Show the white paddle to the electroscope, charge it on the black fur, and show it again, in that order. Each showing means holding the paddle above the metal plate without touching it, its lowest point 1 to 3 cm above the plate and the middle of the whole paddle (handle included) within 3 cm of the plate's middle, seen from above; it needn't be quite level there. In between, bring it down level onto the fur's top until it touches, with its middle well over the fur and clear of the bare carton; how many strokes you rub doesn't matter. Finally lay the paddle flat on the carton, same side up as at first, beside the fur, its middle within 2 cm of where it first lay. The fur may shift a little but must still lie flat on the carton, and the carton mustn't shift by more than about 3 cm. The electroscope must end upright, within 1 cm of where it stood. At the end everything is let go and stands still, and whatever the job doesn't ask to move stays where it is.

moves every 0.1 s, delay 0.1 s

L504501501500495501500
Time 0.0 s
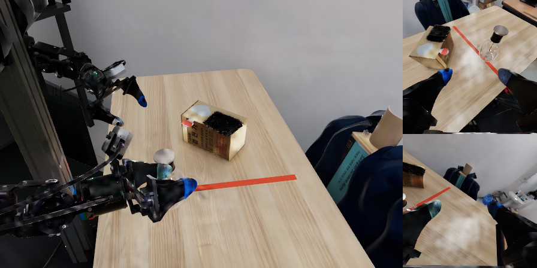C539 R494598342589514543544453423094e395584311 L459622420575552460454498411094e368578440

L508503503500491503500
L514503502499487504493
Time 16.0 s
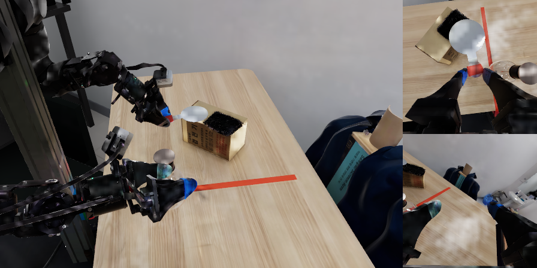C539 R494598342589514543544453423094e395584311 L482623415563577504506500400030e401600431

L512504523500479500490
L512504522500479500490e513504475
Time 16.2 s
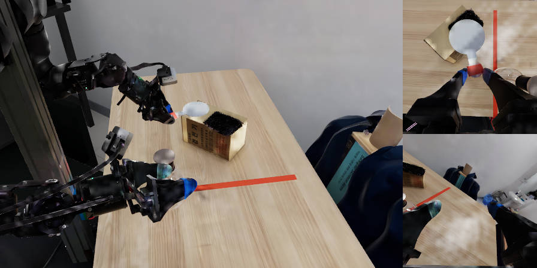C539 R494598342589514543544453423094e395584311 L484624420562577514521500402030e402601428

L513504522499479500490e514504472
L511505519497478500490
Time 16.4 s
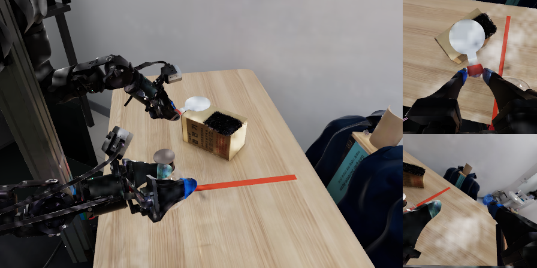C539 R494598342589514543544453423094e395584311 L486625425559577524536501407030e405601424

L511507519499480500490
L512508517499482500490
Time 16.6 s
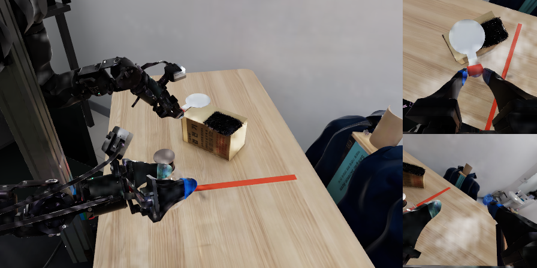C539 R494598342589514543544453423094e395584311 L487626429555577532550500413030e407602419

L511516514499485500490e515498482
L510523510500489500490e511498482
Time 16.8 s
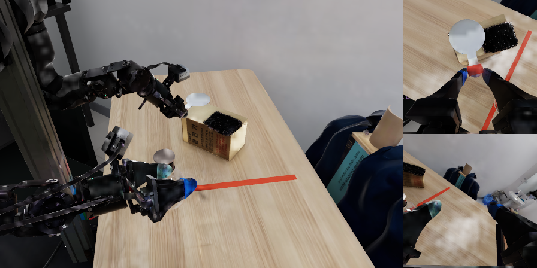C539 R494598342589514543544453423094e395584311 L489628432551577538560500420030e411601417

L504528502499494501490
L502526499
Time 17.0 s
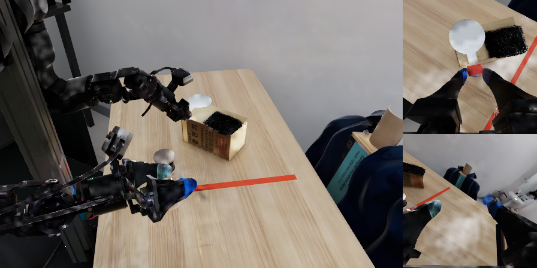C539 R494598342589514543544453423094e395584311 L491633434549577542565500424030e412601414

L501520500
L499516500
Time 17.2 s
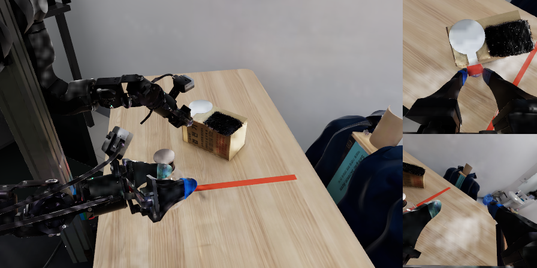C539 R494598342589514543544453423094e395584311 L491639434548577542566500424030e412601412

L499509500
L499504500
